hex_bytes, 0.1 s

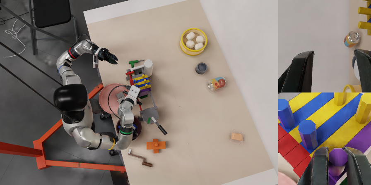R -5 1246 406, 38 56 74, 89 0 -46, 12. L -124 1168 542, 88 9 -47, -16 98 -11, 31. Camera 1413, 0 95 30, 100 0 0

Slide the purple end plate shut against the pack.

8008008008087FE806A8A800800800800800800A27
